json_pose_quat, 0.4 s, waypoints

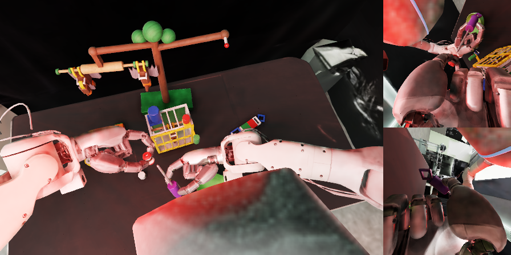R 275 53 149, -63 76 -14, -71 -49 50, 23, tips -43 -82 196, -40 -112 197, -23 -78 100, -3 -80 92, 15 -86 82. L 341 94 276, -53 -65 -55, 85 -41 -33, 13, tips -39 89 191, -39 111 192, -19 78 98, 0 79 93, 19 85 82. Camera 190 34 806, 35 -10 -93, -27 -96 0
{"right": {"position": [0.275, 0.053, 0.149], "rotation": [0.115, -0.577, 0.490, 0.644], "gripper": 0.023, "thumb": [-0.043, -0.082, 0.196], "index": [-0.040, -0.112, 0.197], "middle": [-0.023, -0.078, 0.100], "ring": [-0.003, -0.080, 0.092], "little": [0.015, -0.086, 0.082]}, "left": {"position": [0.341, 0.094, 0.276], "rotation": [0.113, 0.700, 0.532, -0.463], "gripper": 0.013, "thumb": [-0.039, 0.089, 0.191], "index": [-0.039, 0.111, 0.192], "middle": [-0.019, 0.078, 0.098], "ring": [0.000, 0.079, 0.093], "little": [0.019, 0.085, 0.082]}}

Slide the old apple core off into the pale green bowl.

{"right": {"position": [0.290, -0.096, 0.162], "rotation": [0.124, -0.571, 0.501, 0.638], "gripper": 0.000, "thumb": [-0.043, -0.081, 0.196], "index": [-0.040, -0.111, 0.197]}, "left": {"position": [0.303, 0.033, 0.216], "rotation": [0.073, 0.804, 0.432, -0.402], "gripper": 0.000, "index": [-0.039, 0.110, 0.192]}}
